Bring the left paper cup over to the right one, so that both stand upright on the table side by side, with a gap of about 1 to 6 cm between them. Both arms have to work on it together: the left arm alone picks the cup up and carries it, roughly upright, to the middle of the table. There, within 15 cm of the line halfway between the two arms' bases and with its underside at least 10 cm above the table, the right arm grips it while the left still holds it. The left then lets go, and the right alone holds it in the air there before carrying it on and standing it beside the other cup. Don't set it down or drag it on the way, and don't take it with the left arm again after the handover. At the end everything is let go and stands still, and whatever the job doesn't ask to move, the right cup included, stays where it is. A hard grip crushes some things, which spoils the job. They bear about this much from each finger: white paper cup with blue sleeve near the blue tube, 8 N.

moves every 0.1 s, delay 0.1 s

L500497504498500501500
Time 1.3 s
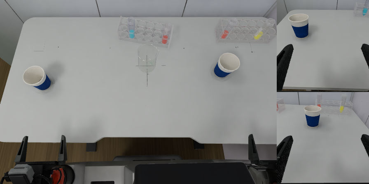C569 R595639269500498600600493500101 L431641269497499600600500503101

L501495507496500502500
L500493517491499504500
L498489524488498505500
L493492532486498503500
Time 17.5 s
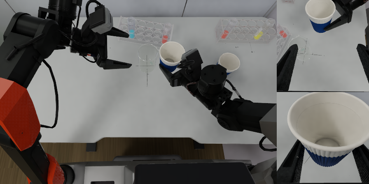C569 R526634329449526582585500553063 L493609321590543509509501400087

R534510509500519500500
R533511508500519500500
R532515508500519500500
R531518508500519500500
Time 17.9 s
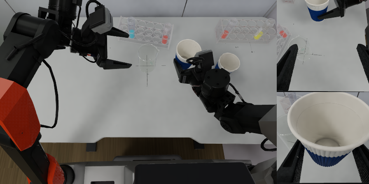C569 R538636333471525592595500530063 L493609321590543509509501400087

R530522508499519499500
R528524508499519499500
R525527507499518499500
R522530505499518499500
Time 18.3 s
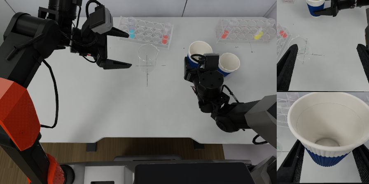C569 R551644337500525597600501500063 L493609321590543509509501400087

R518534504499519499500
R512533503499517499500
R505523502499510499500
R501517501499508500500
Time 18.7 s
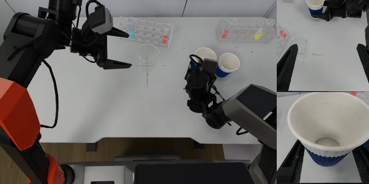C569 R559656338525526593597500474063 L493609321590543509509501400087

R501515501500509500500
R499513501500506499500
R499512501
R499510501
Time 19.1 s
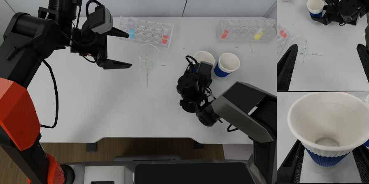C569 R559662339534526590594500465063 L493609321590543509509501400087

R499509500
R500509500
R500506500
R501506499
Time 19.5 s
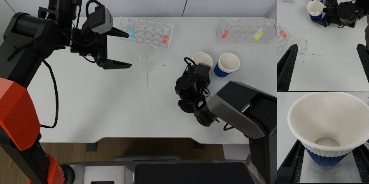C569 R559665339534526590594500465063 L493609321590543509509501400087

R501507499
R501508499
R501506499
R500503499
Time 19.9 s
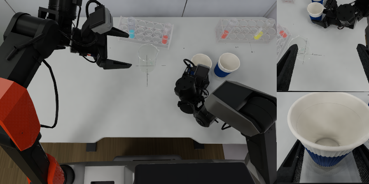C569 R559667339534526590594501465063 L493609321590543509509501400087

R500503499
R500503499
R500502499
R500502499
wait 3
R501501500499500500530
R500501500499500500530
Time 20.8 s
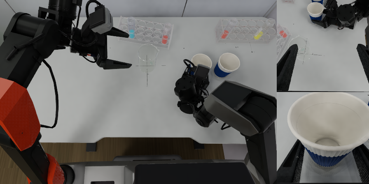C569 R559667339534526590593501464068 L493609321590543509509501400087

R500499500500500500518
R500498501
hold
hold
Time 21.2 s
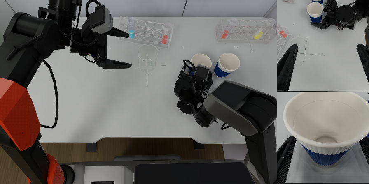C569 R559668339535526590593500464092 L493609321590543509509501400087

hold
R496492491
R493484482
R487469471
R484460464
R485461470
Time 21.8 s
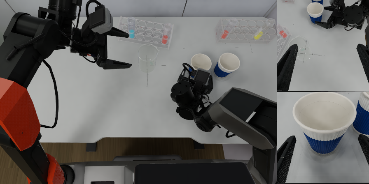C569 R557661330536527589593499463092 L493609321590543509509501400087

R487466479
R494481490
R497492497
R499498500
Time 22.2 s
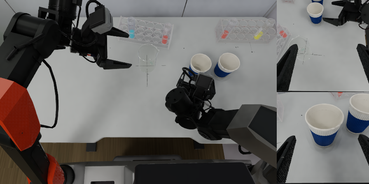C569 R553651323534527590594500465092 L493609321590543509509501400087

hold
hold
hold
hold
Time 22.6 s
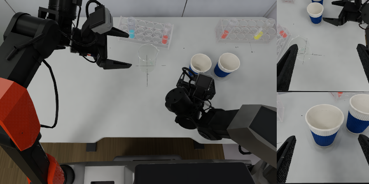C569 R553651323534527590594500465092 L493609321590543509509501400087

hold
hold
hold
hold
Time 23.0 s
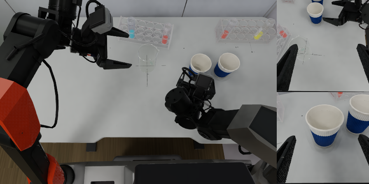C569 R553651323534526590593500464092 L493609321590543509509501400087

hold
hold
hold
hold
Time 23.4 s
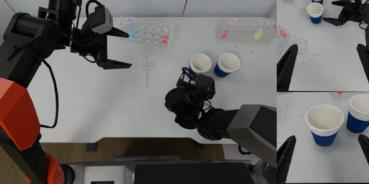C569 R553651323534526590593500464092 L493609321590543509509501400087

done
